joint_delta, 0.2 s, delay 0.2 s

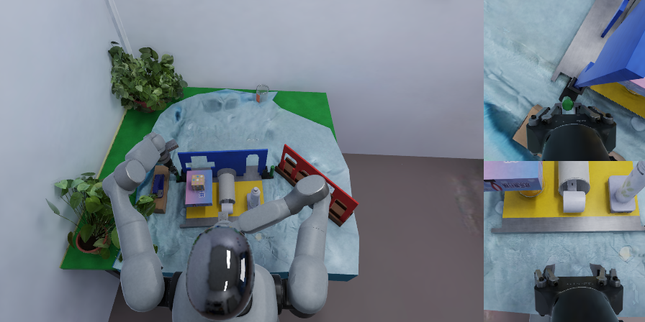R joints 16 78 -82 120 151 18 78, 295 35 101, 27 2 -96, 8 -100 0, 70. L joints -30 -64 126 -45 -84 23 49, 647 319 79, 10 -14 -99, -82 -57 -1, 22. Camera -132 -40 1397, 55 1 -84, 2 -100 1

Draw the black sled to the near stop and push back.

R500500500500500500500501 L405576515277498521379495
